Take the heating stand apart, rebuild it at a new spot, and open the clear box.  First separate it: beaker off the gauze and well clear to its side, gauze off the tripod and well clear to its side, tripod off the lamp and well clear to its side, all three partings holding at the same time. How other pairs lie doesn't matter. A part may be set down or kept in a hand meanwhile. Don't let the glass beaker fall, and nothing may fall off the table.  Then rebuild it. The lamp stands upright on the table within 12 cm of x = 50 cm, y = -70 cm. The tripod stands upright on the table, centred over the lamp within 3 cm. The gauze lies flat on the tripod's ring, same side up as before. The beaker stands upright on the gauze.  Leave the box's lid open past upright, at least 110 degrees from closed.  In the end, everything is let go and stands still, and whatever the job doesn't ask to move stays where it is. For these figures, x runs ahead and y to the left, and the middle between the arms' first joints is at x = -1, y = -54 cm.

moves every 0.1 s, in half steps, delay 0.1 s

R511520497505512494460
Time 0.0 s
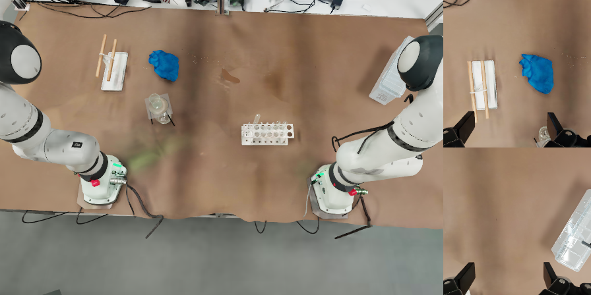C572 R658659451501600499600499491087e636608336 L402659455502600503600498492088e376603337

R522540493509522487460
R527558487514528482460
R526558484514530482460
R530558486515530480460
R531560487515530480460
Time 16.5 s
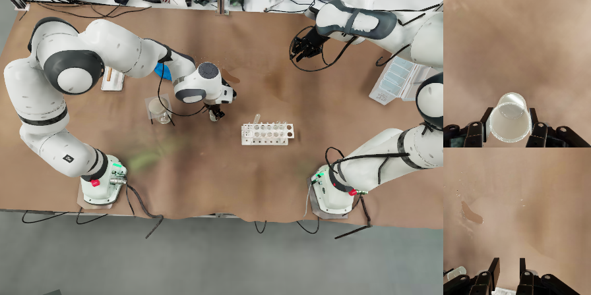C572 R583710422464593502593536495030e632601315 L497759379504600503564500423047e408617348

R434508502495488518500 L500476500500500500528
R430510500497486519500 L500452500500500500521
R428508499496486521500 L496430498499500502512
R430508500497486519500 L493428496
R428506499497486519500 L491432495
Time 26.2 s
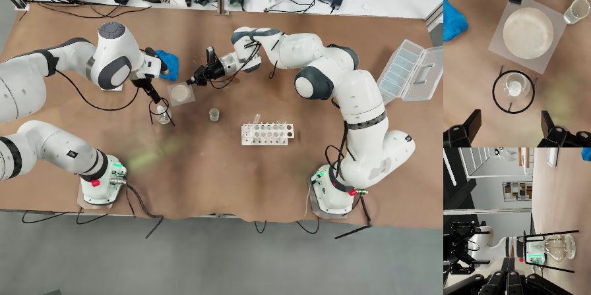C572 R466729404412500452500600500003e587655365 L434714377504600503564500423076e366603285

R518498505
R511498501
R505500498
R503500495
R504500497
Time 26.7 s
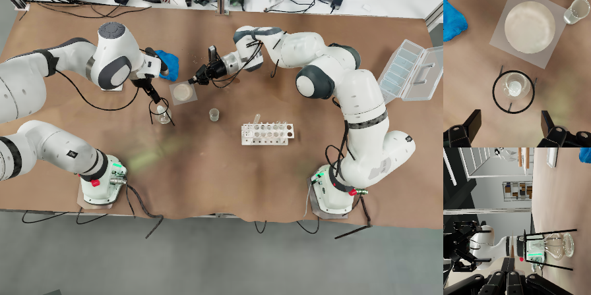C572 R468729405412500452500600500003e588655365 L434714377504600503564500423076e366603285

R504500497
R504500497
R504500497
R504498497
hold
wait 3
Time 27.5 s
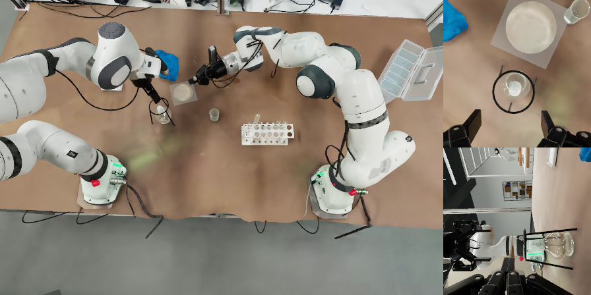C572 R468729404412500452500600500003e589654365 L434714377504600503564500423076e366603285

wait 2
R520500510500502500497 L492518512500500500460
R541500521 L484536523500500500460
R561498529 L480556535500502500462
R564496528 L481560537500502500472
R561498527 L483560534501500498482
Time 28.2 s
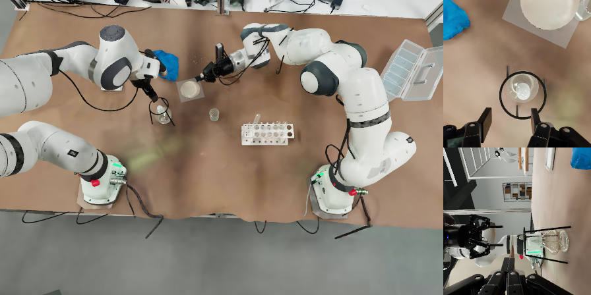C572 R478729409412500453500600500003e592653367 L430722382504600503564500423047e369601291

R560498528 L483562529503500499492
R535498516 L492538516
R531498514 L500536509
R528502512 L503538504
R539500520 L503550504
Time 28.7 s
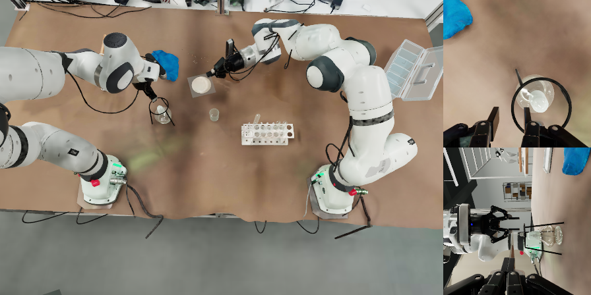C572 R489728415412500453501600500003e598651369 L428734386504600503563500423034e374599301

R528498512 L503530504
R515500506500502500497 L503504504
R511500505 L499496502
R517500511
R518498509
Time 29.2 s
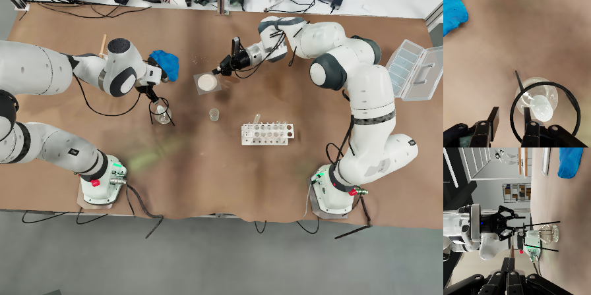C572 R496728418411500454501600500003e600651370 L428738387504600504563500423034e376599307

R513500505 L500502500
R511500505
R512500506
R512500506
R507500504
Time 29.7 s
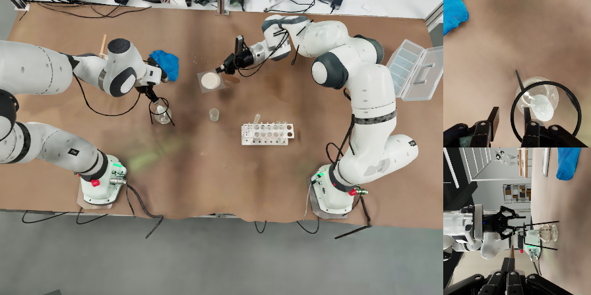C572 R500728420411500454500600500003e602650371 L428739387504600504563500423034e376599307

hold
hold
hold
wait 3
R520500510 L500502500500500500467
R541500521 L500502500500500500467
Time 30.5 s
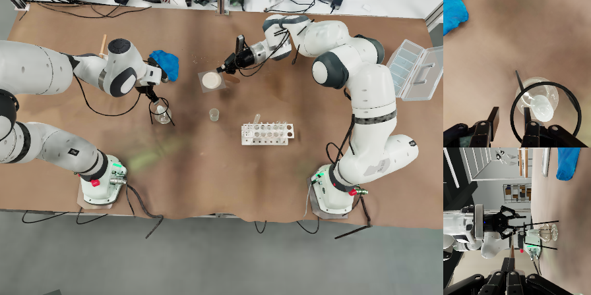C572 R501728420411500454501600500003e603650371 L428739387504600504563500423033e376599307

R561496531 L500500500500500500469
R565496531 L500498500500500500480
R560498528 L500498500500500500490
R558498527 L500500500500500500495
R561498531499502502497 L500476500500500500495
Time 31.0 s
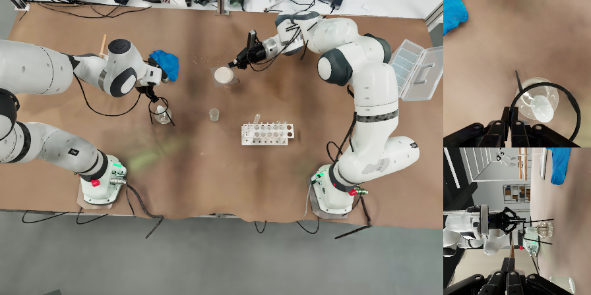C572 R516728428411500454501600500003e609651373 L428739387504600504563500423006e376599306

R564498533 L500454500500500500495
R563498530 L499430497
R560496528 L497428496
R559496530 L499430497
R561498529 L499430497
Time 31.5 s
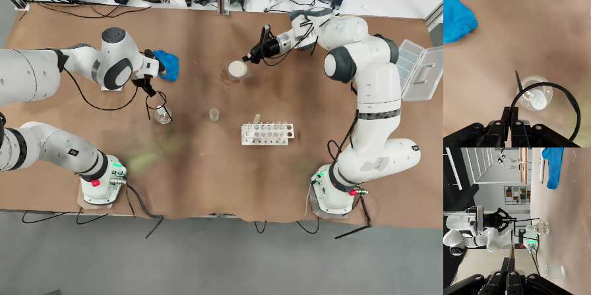C572 R532727436411500455500600500003e616654376 L428725387504600504564501423006e371600297

R563498530 L501428498
R563498530 L502428501
R561496531 L513440518
R561496531 L521452533
R561498531500502500497 L533478550
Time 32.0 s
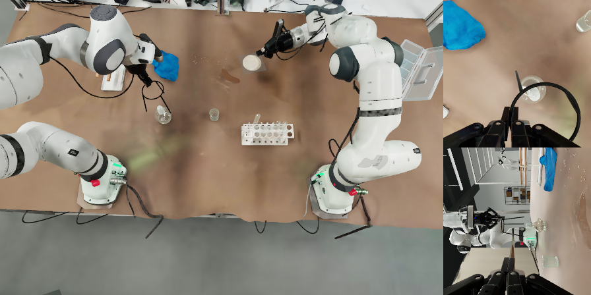C572 R549727444411500455500600500003e624660379 L430708390504600504563501423006e368601291

R562498532 L536494557
R563496530 L540506559
R561496531 L540504559
R561498531 L538502558
R561498531 L540504559
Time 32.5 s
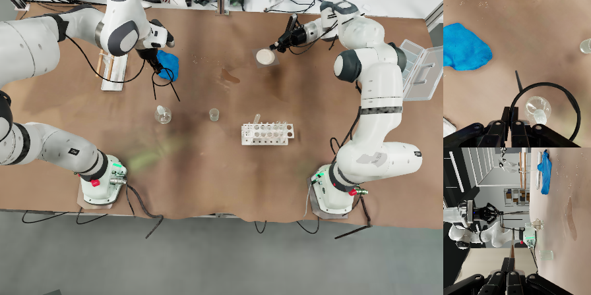C572 R565726452410500456500600500003e632667381 L440707404504600504563500423006e376599307

R548498525 L539504560
R532498516 L539504560
R510498507 L540502559
L541504557
L541504557
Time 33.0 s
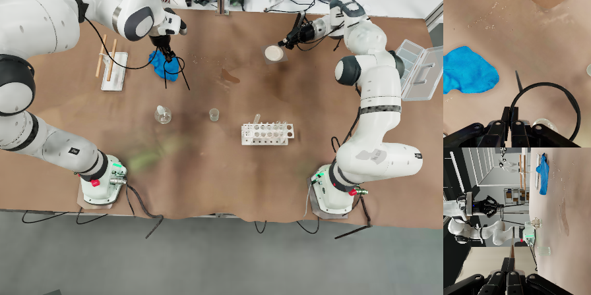C572 R574726457410500456500600500003e637676382 L450709420504600504564500423006e382601325

L537502559
L538502558
L538502558
L540512554
L538520553
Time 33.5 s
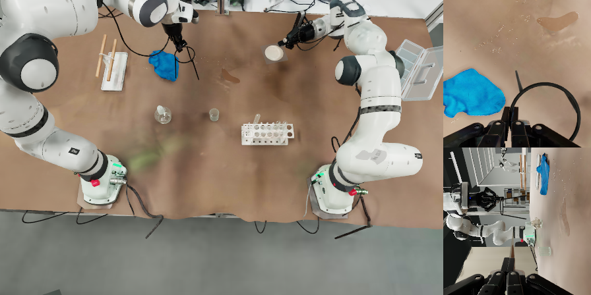C572 R574726457410500456500600500003e637676382 L460711435504600504564500423006e388606341

L530540542
L521550533
L511562519
L506558510
L502536501
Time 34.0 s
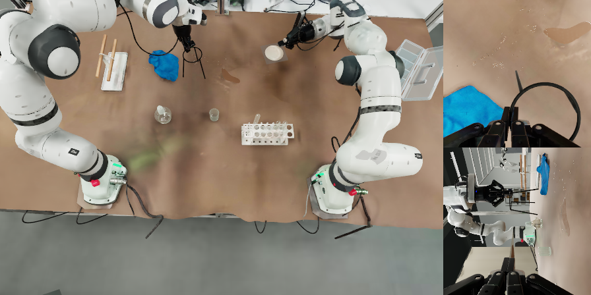C572 R574726457410500456500600500003e637676382 L466724444504600503564500423006e394614353

L500528500
L500526500
L500534500
L502528501
L499512502
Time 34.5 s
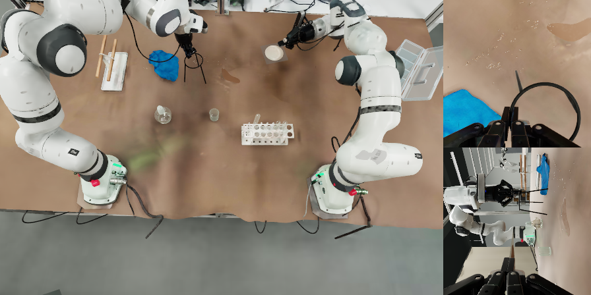C572 R574726457410500456500600500003e637676382 L466733443504600503564500423006e395617357

L499508502
L500512500
L500514500
L500512500
L499506502
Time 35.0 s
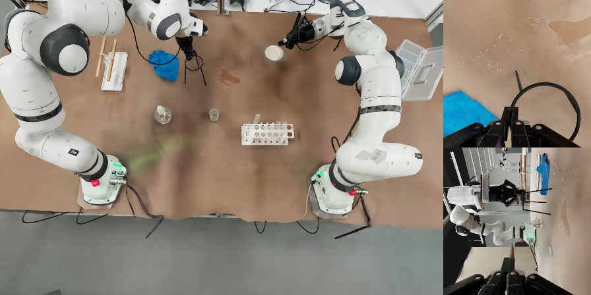C572 R574726457410500456500600500003e637676382 L466737444504600503564500423006e396618358

L500508500
L500508500
L500504500
hold
hold
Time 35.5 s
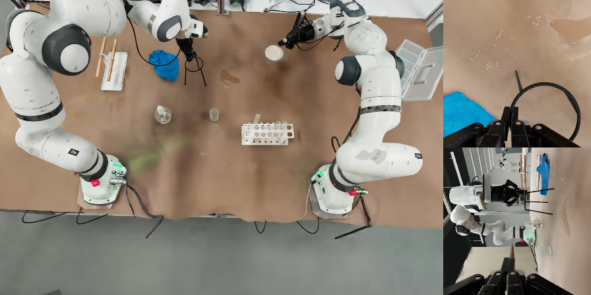C572 R574726457410500456500600500003e637676382 L466739443504600503564500423006e396618359

hold
L500498500500500500540
L500496500500500500540
L500474500500500500540
L498454499497500501539
L487442473497500501528
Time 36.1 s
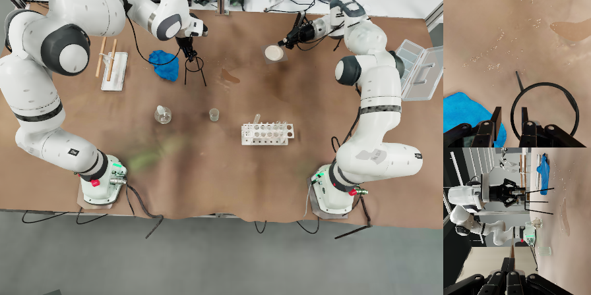C572 R574726457410500456500600500003e637676382 L466736444504600504564501423033e395617357

L477448448498500499519
L468476432501500498510
L465496433
L468510434
L470506435
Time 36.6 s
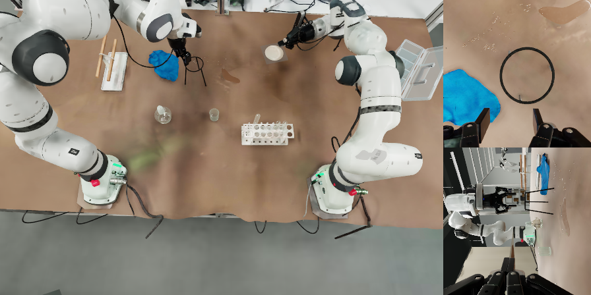C572 R574726457410500456500600500003e637676382 L460727431503600504564501423056e390608344

L468498434
L468500434
L468502434
L468504434
L468502434
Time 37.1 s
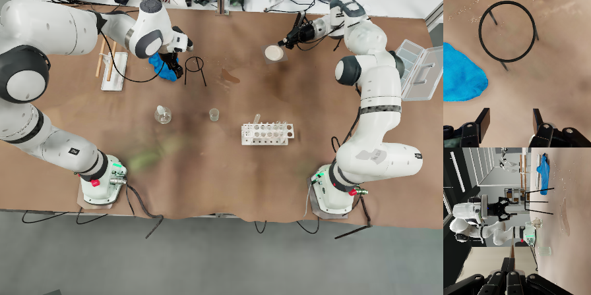C572 R574726457410500456500600500003e637676382 L452728414503600504564501423056e385602330

L468502434
L468502434
L468502434
L470502435
L470502435
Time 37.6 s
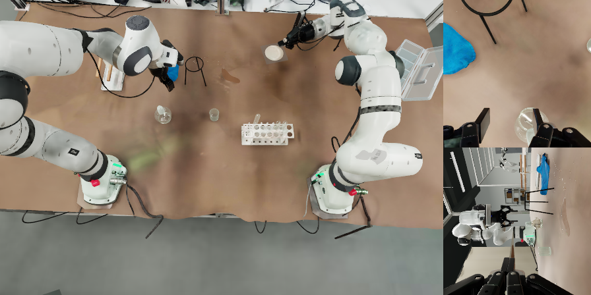C572 R574726457410500456500600500003e637676382 L443728397504600504564501423056e380599315

L472502441
L475502449
L480500460
L490502479
L491500482
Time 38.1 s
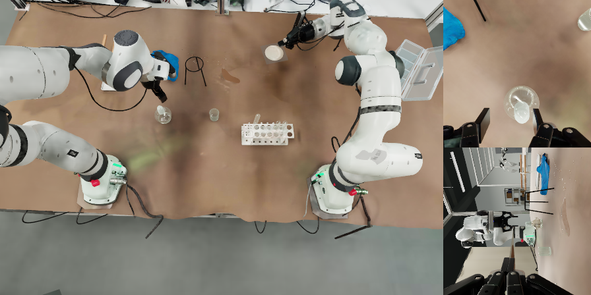C572 R574726457410500456500600500003e637676382 L437728385504600504564501423056e374599301

L490502479
L488502476
L489500481
L492502485
L494500486
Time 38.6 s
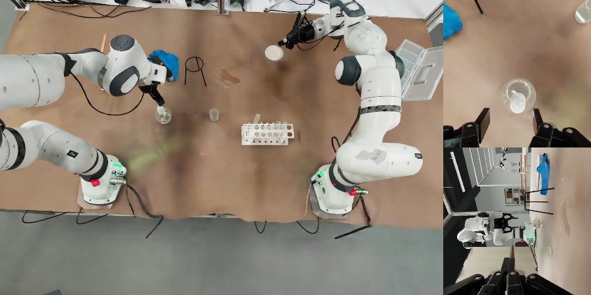C572 R574726457410500456500600500003e637676382 L435728381504600504564501423056e372600296

L493500483
L492500485
L494502490
L498502495
hold
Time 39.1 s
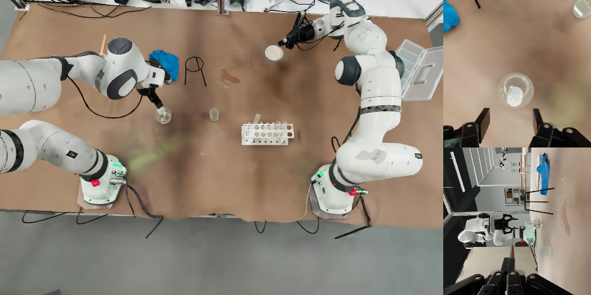C572 R574726457410500456500600500003e637676382 L434728378504600504564501423056e370600294

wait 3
L500524500
L502546501
L504556505
L506546505
L503532504
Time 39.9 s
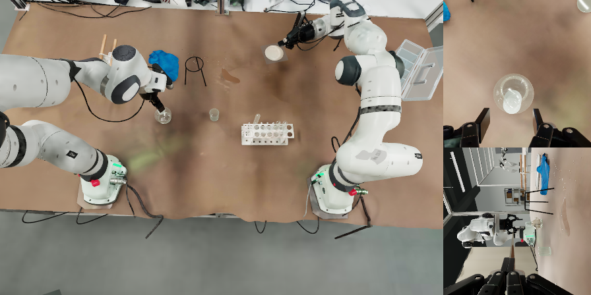C572 R574726457410500456500600500003e637676382 L434737378504600503564500423056e374599300

L501528503
L500518504
L500514504
L501512503
L502516501
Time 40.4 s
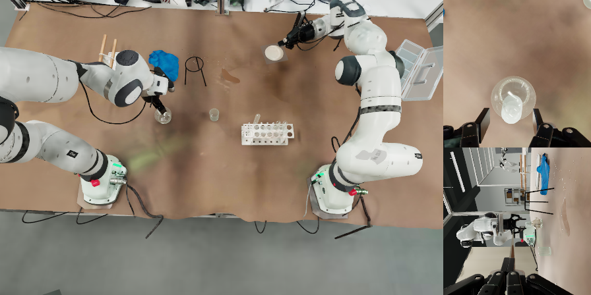C572 R574726457410500456500600500003e637676382 L435742378504600503564500423056e377599306

L501518503
L501516503
L501514503
L501508503
L501504503
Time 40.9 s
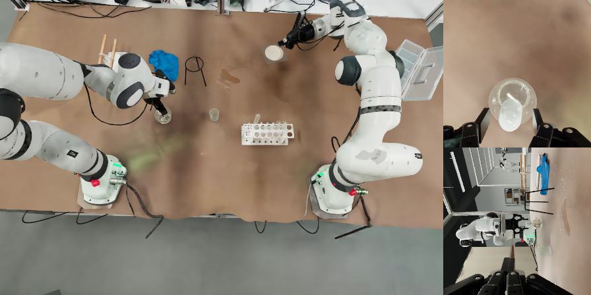C572 R574726457410500456500600500003e637676382 L435745378504600503564500423056e379599310

hold
hold
hold
L499502502500500500460
L500502500500500500460
L500500500500500500460
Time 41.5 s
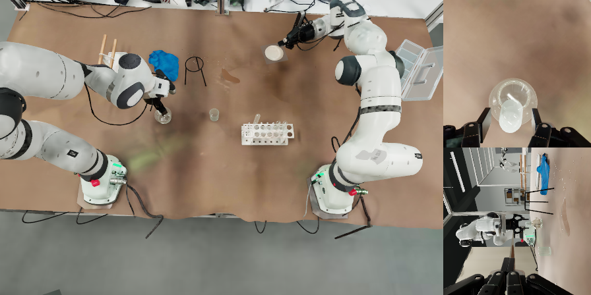C572 R574726457410500456500600500003e637676382 L435746378504600504564500423048e379599310

L500500500500500500460
L500500500500500500467
L500500500500500500472
L505478503500500500472
L509456505500500500472
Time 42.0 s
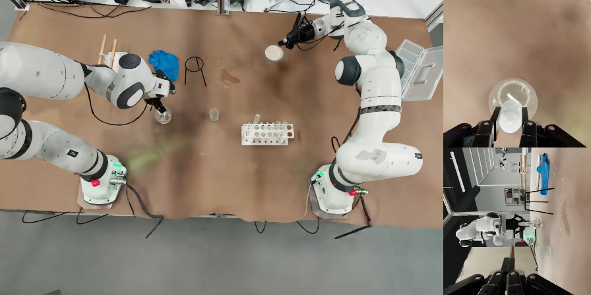C572 R574726457410500456500600500003e637676382 L435745378504600504564500423028e379599311

L531452514
L550470521
L563494530
L563500535
L561498534
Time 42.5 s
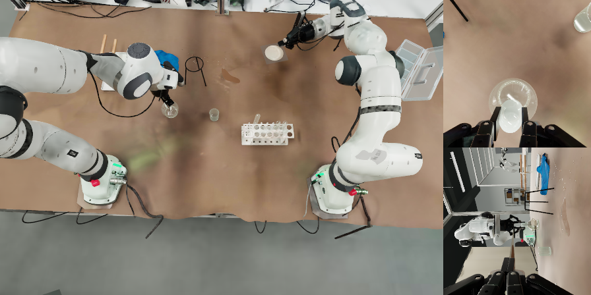C572 R574726457410500456500600500003e637676382 L446738384504600504564500423028e381599313

L562498532
L562498532
L561498534
L562498532
L562498532
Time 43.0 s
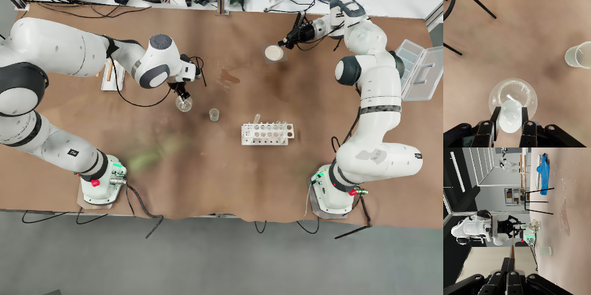C572 R574726457410500456500600500003e637676382 L462738392505600504564500423028e388602327

L562498532
L564498533
L561498534
L561500534
L561498534
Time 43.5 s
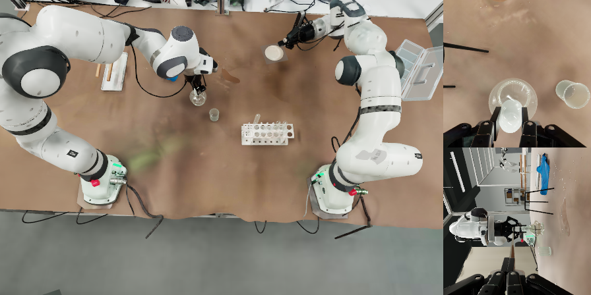C572 R574726457410500456500600500003e637676382 L479738400505600503564500423028e395607340

L564498533
L563498535
L561498534
L561498534
L561496534
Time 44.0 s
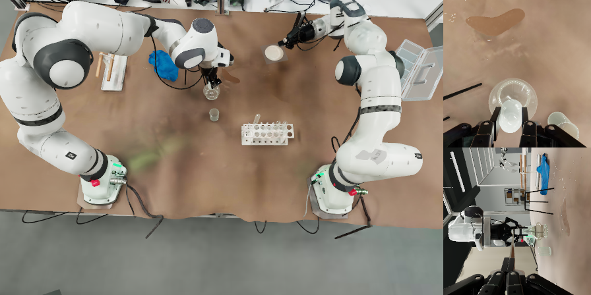C572 R574726457410500456500600500003e637676382 L495739408505600503564500423028e403616350

L563498535
L563498535
L564498533
L561496534
L563496535
